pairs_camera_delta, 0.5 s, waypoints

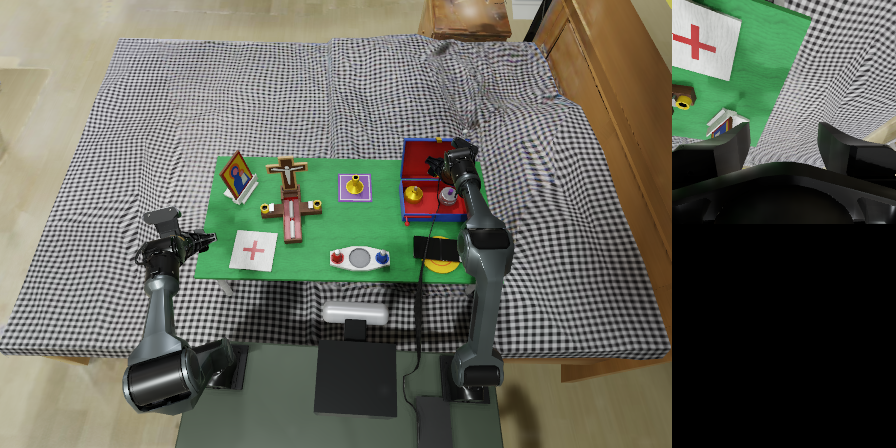R 341 -130 1190, 17 11 98, -79 -58 20, 68. L -370 48 976, -17 -4 98, -95 25 -16, 61. Camera 1347, 2 -47 -88

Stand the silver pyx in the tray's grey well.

R: position x=+13 y=+23 z=+13 rotation rx=-6.1 ry=+2.8 rz=+1.6 grip=+1 | L: position x=+0 y=+0 z=+0 rotation rx=+0.1 ry=+0.0 rz=-0.1 grip=+1
